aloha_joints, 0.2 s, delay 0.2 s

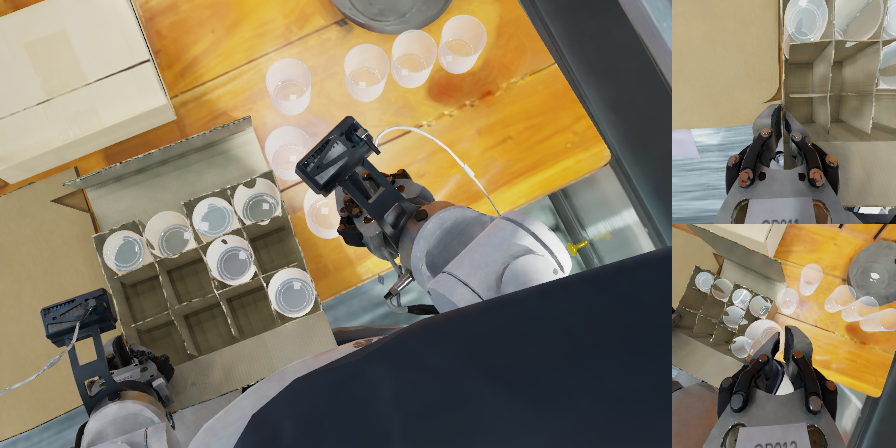R joints -106 -78 56 -121 -88 -3 61, 314 24 181, 51 48 -71, 65 -76 -4, 4. L joints 146 -95 -87 -118 87 11 -32, 171 271 72, 51 15 -85, 28 -96 0, 2. Camera 114 49 1115, 17 -1 -98, -8 -100 0
[2.545, -1.654, -1.527, -2.057, 1.517, 0.191, -0.553, 0.01, -1.858, -1.360, 0.979, -2.115, -1.532, -0.055, 1.064, 0.03]

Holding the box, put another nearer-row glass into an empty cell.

[2.545, -1.654, -1.527, -2.057, 1.517, 0.191, -0.553, 0.00, -1.706, -1.385, 0.874, -1.953, -1.443, -0.261, 1.055, 0.00]
